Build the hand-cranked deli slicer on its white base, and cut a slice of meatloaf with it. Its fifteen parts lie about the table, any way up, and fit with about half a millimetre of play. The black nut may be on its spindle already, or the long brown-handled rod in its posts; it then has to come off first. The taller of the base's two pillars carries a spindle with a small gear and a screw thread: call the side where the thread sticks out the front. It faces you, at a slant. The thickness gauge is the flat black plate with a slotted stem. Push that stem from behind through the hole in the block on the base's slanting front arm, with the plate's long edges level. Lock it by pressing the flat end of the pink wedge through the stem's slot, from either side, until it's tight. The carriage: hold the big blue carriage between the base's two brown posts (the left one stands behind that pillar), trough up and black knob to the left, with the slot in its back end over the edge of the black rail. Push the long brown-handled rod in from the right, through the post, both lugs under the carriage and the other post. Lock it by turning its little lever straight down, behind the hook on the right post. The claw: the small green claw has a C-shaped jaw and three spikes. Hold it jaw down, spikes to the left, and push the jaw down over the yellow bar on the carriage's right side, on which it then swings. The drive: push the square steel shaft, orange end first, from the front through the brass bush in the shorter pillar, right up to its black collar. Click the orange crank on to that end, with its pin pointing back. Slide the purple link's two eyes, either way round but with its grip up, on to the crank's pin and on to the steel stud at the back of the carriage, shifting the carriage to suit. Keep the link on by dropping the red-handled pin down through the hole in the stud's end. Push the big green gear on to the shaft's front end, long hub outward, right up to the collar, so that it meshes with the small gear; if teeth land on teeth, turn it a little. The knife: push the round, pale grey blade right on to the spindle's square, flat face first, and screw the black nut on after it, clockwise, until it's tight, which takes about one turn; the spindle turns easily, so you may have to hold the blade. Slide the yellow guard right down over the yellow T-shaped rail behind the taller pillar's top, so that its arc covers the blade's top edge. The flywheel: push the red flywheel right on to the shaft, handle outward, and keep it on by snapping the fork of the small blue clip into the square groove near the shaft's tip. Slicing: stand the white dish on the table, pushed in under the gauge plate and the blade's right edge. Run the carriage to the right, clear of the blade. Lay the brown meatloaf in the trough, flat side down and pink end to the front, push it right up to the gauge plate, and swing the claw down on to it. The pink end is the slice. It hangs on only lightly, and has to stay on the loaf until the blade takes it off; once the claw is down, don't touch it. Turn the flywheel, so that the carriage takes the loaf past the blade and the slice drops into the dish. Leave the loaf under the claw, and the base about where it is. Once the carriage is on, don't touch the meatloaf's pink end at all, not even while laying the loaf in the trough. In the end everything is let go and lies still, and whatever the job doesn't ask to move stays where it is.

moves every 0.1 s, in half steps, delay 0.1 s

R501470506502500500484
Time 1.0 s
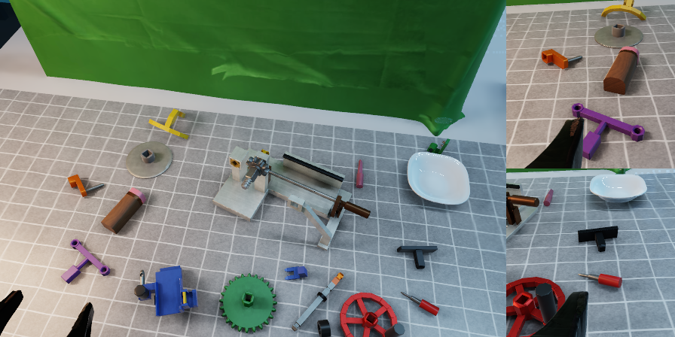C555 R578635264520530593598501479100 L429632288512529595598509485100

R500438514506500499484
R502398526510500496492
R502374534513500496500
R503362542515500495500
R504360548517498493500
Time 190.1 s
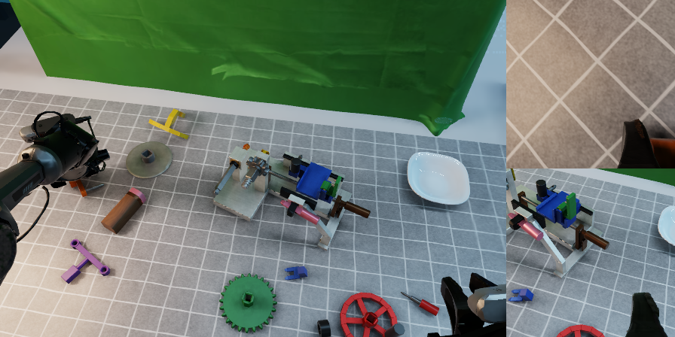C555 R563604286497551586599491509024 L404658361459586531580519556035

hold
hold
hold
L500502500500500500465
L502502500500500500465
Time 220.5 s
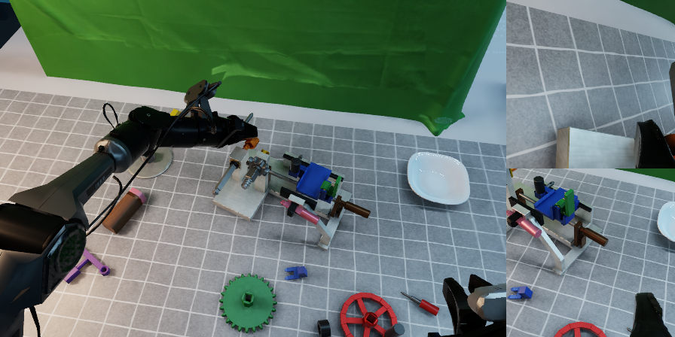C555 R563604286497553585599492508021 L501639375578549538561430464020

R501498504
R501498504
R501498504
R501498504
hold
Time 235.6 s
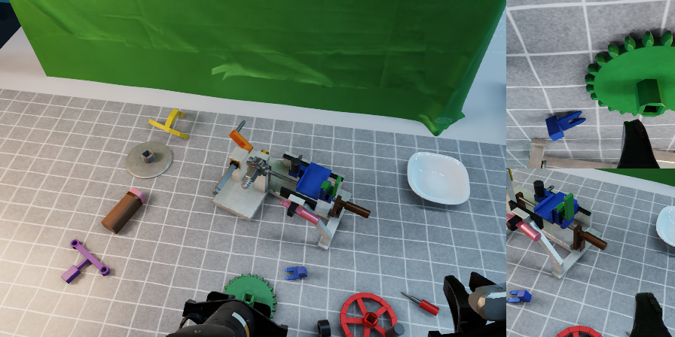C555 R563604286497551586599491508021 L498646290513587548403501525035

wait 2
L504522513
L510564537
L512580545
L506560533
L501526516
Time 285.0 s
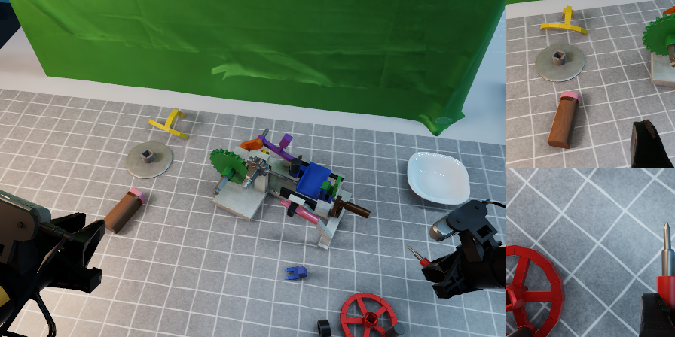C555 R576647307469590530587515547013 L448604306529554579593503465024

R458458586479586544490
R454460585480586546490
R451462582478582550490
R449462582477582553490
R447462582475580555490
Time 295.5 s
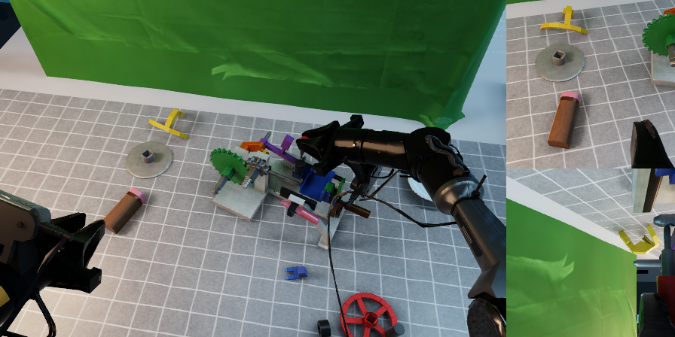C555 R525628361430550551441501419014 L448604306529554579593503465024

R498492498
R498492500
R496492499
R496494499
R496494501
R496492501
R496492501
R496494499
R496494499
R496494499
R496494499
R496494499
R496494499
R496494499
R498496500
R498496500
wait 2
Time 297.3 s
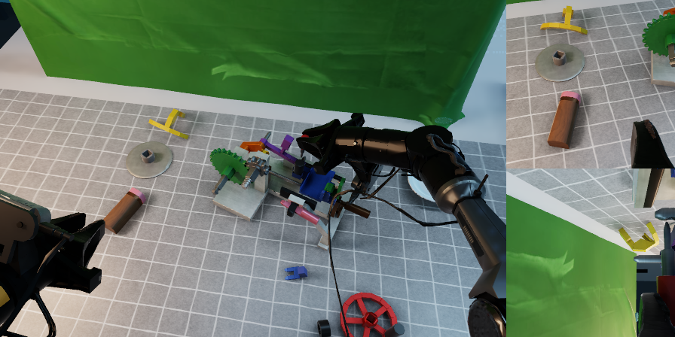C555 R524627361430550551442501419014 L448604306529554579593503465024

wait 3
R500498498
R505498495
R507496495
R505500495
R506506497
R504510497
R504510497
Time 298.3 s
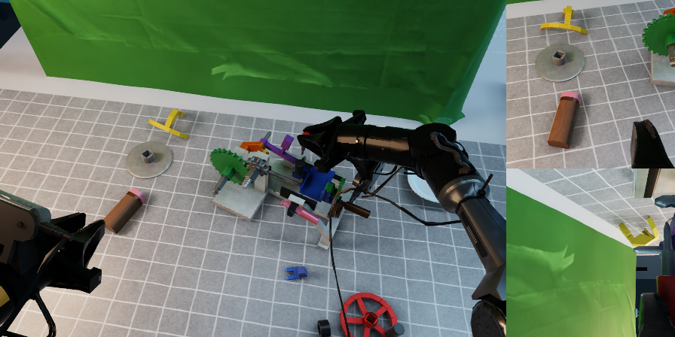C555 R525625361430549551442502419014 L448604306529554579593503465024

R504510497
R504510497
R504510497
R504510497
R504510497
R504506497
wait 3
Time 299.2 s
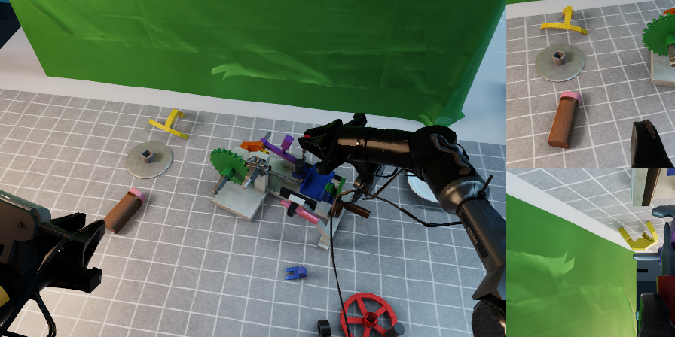C555 R525627360430550551442501419014 L448604306529554579593503465024

hold
R500502500
R500504500500498500490
R500506500
R500506500
R500508502
R500512502
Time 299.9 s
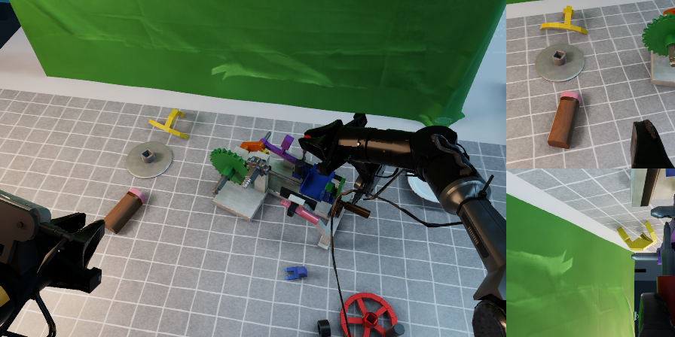C555 R525627360430550550442501418014 L448604306529554579593503465024

R500514502
R500516502
R500520502
R501524504
R501526504
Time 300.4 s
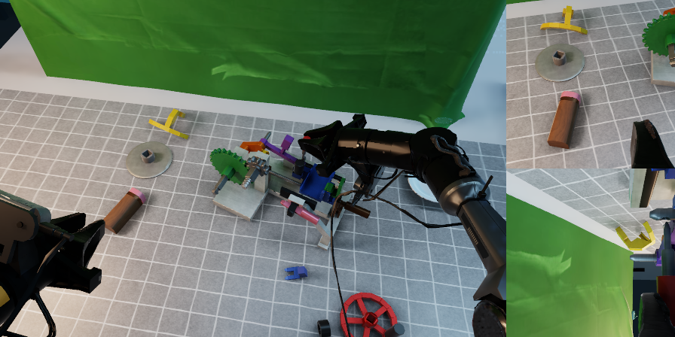C555 R525628360429550550443501418014 L448604306529554579593503465024

R501528506
R501530506
R499532506
R499528504
R499522504
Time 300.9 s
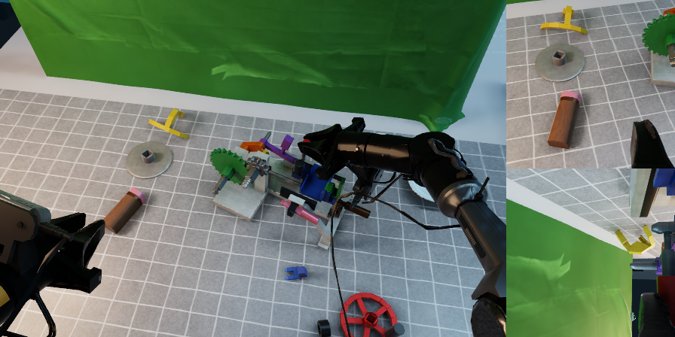C555 R525630360429549550443502418014 L448604306529554579593503465024

R499518504
R499516504
R499516504
R497516505
R499516504
R498512502
R498508502
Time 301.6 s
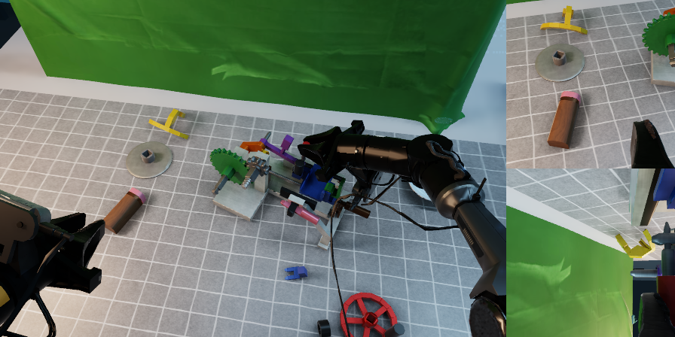C555 R525631360429550550443501418014 L448604306529554579593503465024

R498508502
R498508502
R498508502
R498508502
R498506502
R498504502
R500502500
hold
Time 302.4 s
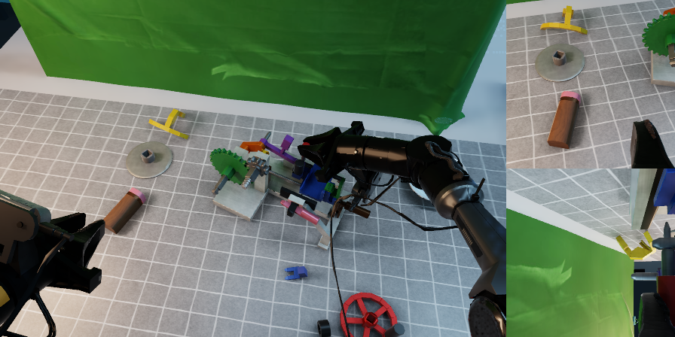C555 R525632360429550550443500418014 L448604306529554579593503465024

R498500500500500500514 L503500530493502509517
R500500500500500500509 L504500558487504517517
R500500500500500500506 L506508590480510524510
L504518607474512527500
R516478487 L503532611472516525500
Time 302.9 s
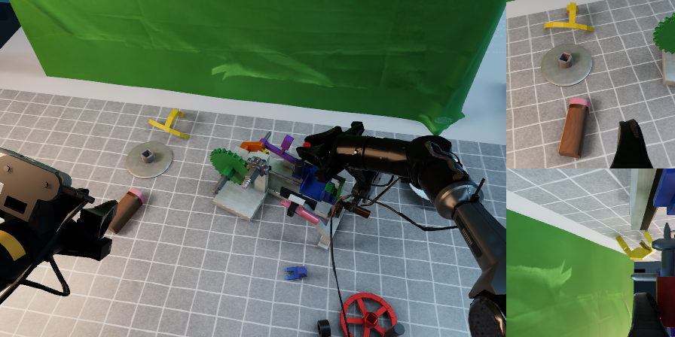C555 R525632360429550550442500418022 L449605319525564573591510460040

R532454476502498498500 L499542612473518521500
R536438451518488475500 L492552607474520517500
R539428430534478451500 L490556605476520512500
R532436415544468436500 L485564600477522510500
R530446414548464427500 L482570596479522508500
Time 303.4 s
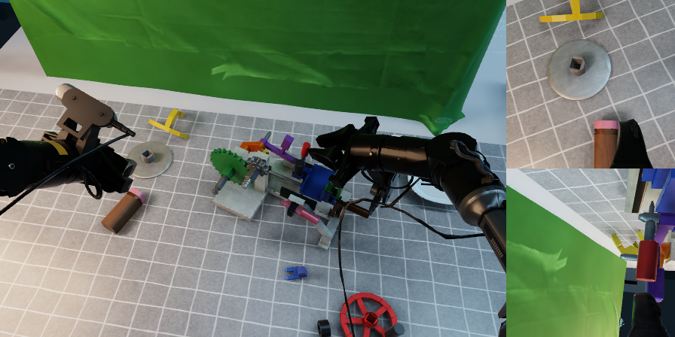C555 R531622351435556551452521415022 L447616343524580556584512447040

R534456415548462425500 L479576589482522503500
R536460417548462425500 L476578585484524501500
R538462416548462425500 L473582578486524498500
R542464417547462423500 L470586574487524498500
R544466417547460423500 L472582562489522496500
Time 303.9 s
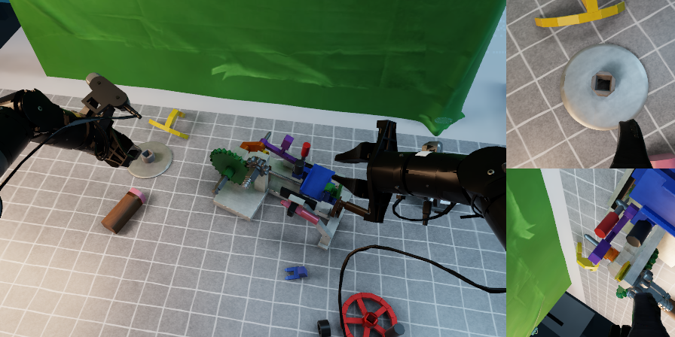C555 R537614332451568554496561421022 L442634362530586542575506434040

R549466418547460423500 L472576551491520493500
R549468420545460421500 L488560535493514495500
R551468422545460421500 L500546524497510496500
R552470424543460419500 L508524511499506496500
R554472424543460419500 L509506505
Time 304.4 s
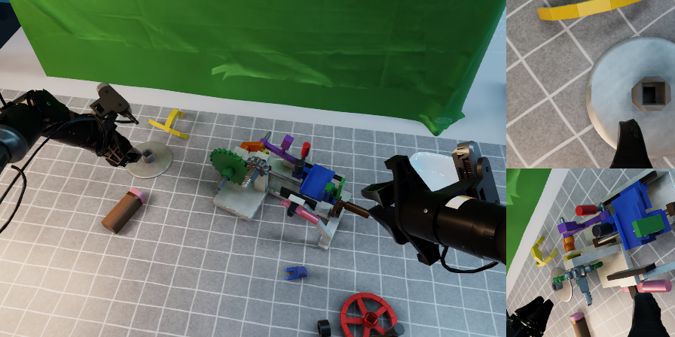C555 R546609314469571563550569447022 L438648370535587535569501428040

R552476426543460419500 L507496503
R552476428540460418500 L504492501
R551478430539460418500 L504494501
R549478433539462418500 L504494499
R544482439535466423500 L504494499
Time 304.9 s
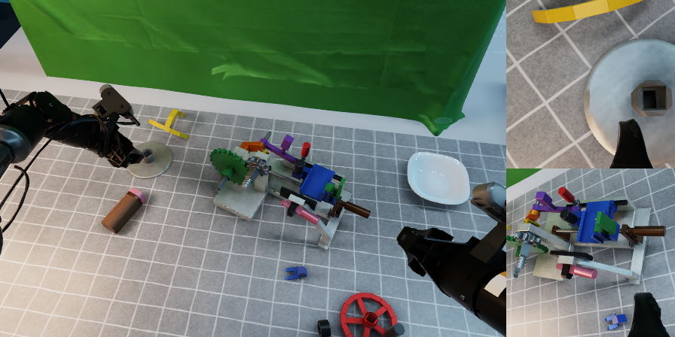C555 R555606298486565574590540482022 L438648370536587535568501427040

R539484446532468429500 L502494500
R535486457528474438500 L504494499
R528486465523478445500 L504494499
R524486474521482456500 L504494499
R521488478518484462500 L504494499
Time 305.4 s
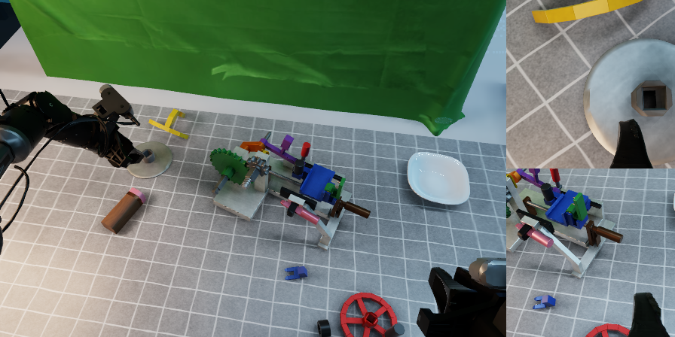C555 R561606288495557582600503504022 L438648370536587535568501427040

R514488487514490473500 L502494500
R510488496509496484500 L502494500
R509486503509500492500 L502496500
R505486503508500497500 L502496500
R505486503506500499500 L502496500
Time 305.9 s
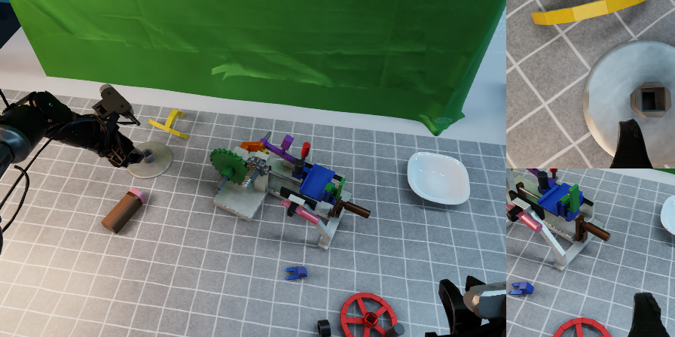C555 R563606286497554584599492509022 L439648370536586535568501427040

R503488504 L502496500
R503488504506500499500 L502496500
R503488504506500499500 L502496500
R503486504506500499500
R505488503506502497500
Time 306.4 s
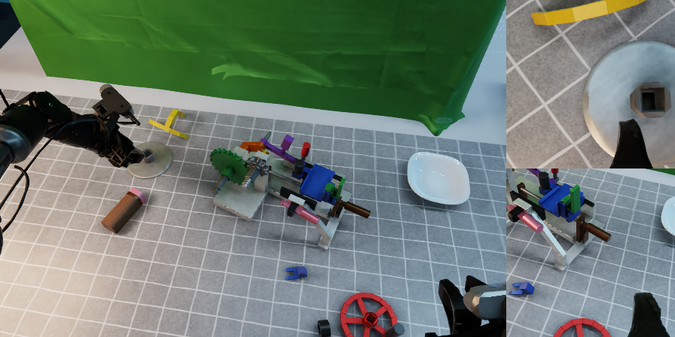C555 R563606286496554584599492510022 L439648370537586535568500427040

R505488503506502497500
R505488503
R503488504
R503488504
R503488504
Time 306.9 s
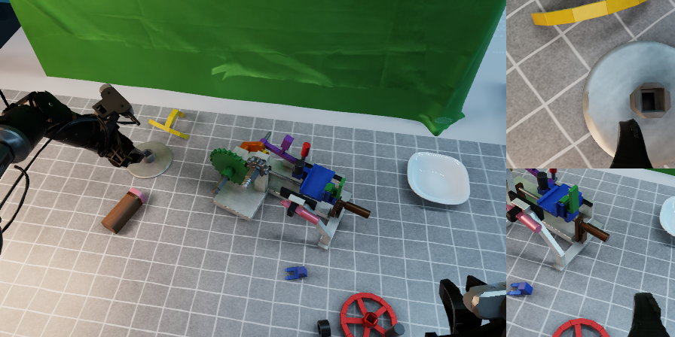C555 R563606286497554584599492509022 L439648370537586535568501427040

R503488504
R503488504
R503488504
R503488504
R503488504
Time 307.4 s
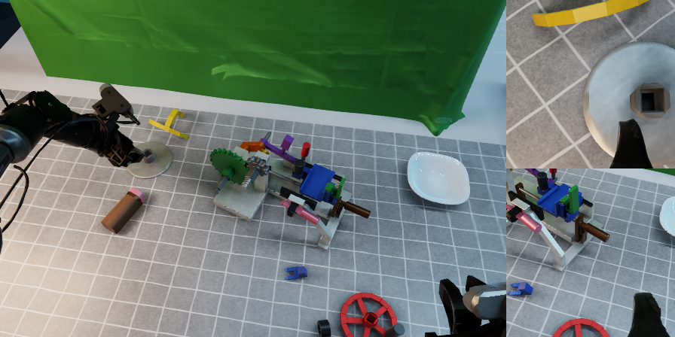C555 R563606286497554584599491509022 L439648370537586535568501427040

R502488502
R502490502
R502492502
R502492502
R500492502
R500492502 L508522511498498500500
R500492502 L526562530498494500500
R500492502 L533582537498492500500
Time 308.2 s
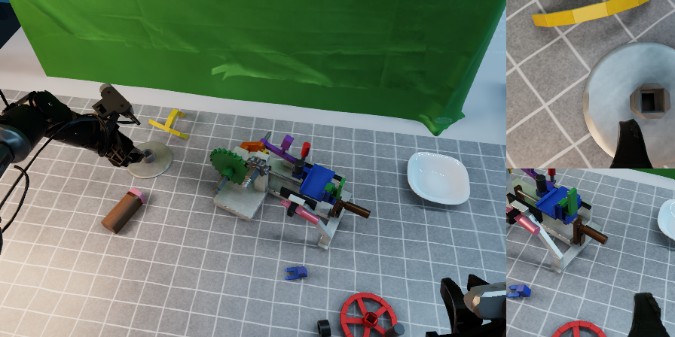C555 R563606286498553585599491508022 L440650372536586535569501427040

R500492502 L525568528498492502500
R500492502 L509538517500494502500
R500494502 L500510510
R500494502 L493504507
R500494502 L493506505
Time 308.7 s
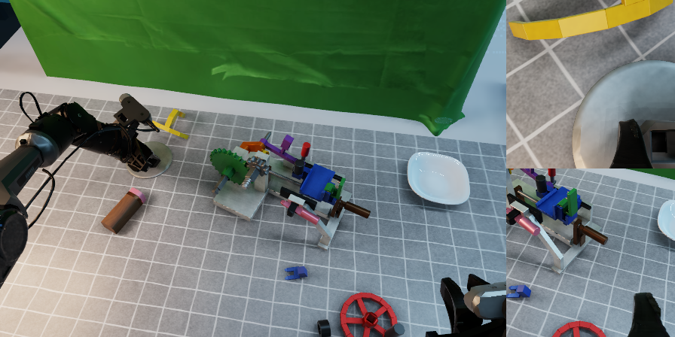C555 R563605286498553585599491508022 L444658374535587535570501429040

R502494500 L493506505
R502494500 L492506503
R502494500 L494506503
R500496500 L494506503
R500496500 L494506503
R500496502 L492506503
R502494502 L492506503
R502494502 L494506503
R500494500 L494506503
R500496500 L494506503
R500496500 L494506503
R502494502 L494506503
R502496502 L494506501
R500496500 L494506501
R500496500 L496504501
R500496500 L496504501
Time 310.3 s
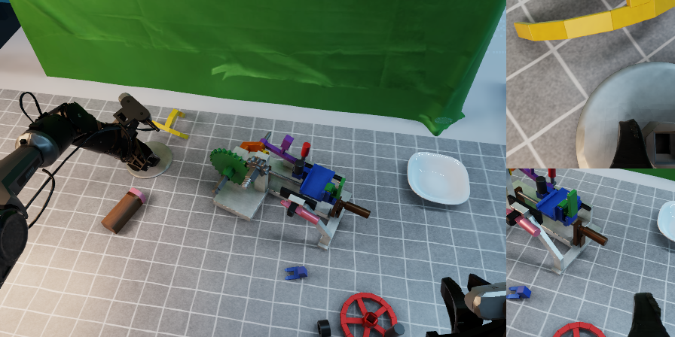C555 R563605286498553585599491508022 L444658375535586536571501429040

R502494502 L496506501
R502496502 L496506501
R500496500 L496504501
R500496500 L496504501
R500496502 L496504501
R502496502 L496504501498500500460
R502494502 L496504501498500500460
R500496500 L496504501498500500473
R500496500 L498504498498500500475
R500496500 L498504498498500500475
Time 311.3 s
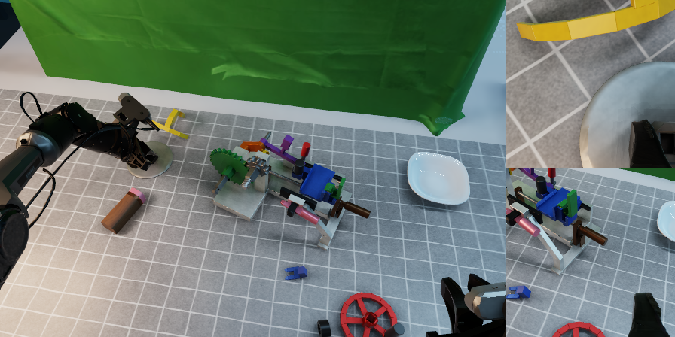C555 R563605286498553585599491509022 L444658375535586536571501430026

R500494502 L497504496498500500475
R502496502 L497504496
R500496500 L497504496
R500496500 L497504496
R500496500 L498504498
R500496502 L498504498
R502496502 L498504498
R500496500 L498502498
R500494500 L498502498
R500496500 L498504498
R500496502 L497504496
R502494502 L498502498
R502494500 L498504498
R500496500 L498504498
R500496500 L498504498
R500496500 L498504498
R500496502 L498504498
R502496502 L498504498
R500496500 L498502498
R500496500
R500496500
R500496502
R500496502 L499502496
R502496502
R500496500
R500496500
R500496500 L504470497500498498490
R500496502 L510438498
R502496502 L543412489504482485490
R500496500 L576390481510468474490
R500496500 L601380472514456465490
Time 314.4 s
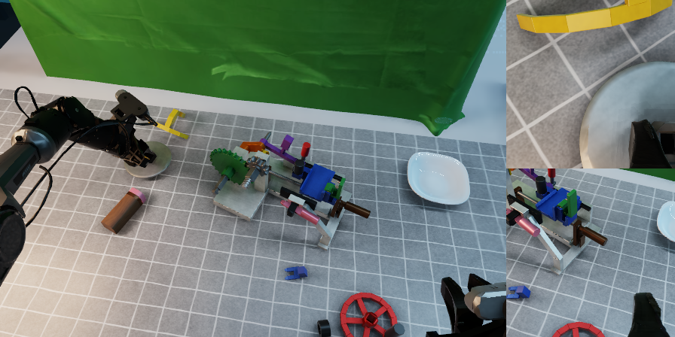C555 R563605286498553585599491509022 L445653373535587535575497434026

R500496500 L613384464515452457490
R500496502 L615390464513450449490
R500496502 L612390468515450445490
R502496500 L614388480518454440490
R500496500 L616386488520456438490
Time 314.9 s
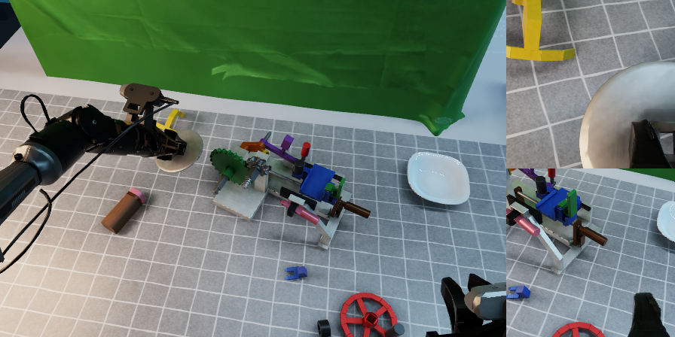C555 R563605286498553585599491509022 L466635365543574551588477460026

R500496502 L614382490521456431490
R500496500 L610378489518454428490
R500496500 L596378477513450421490
R500496502 L582378467508446415490
R500496502 L559392455501442415490
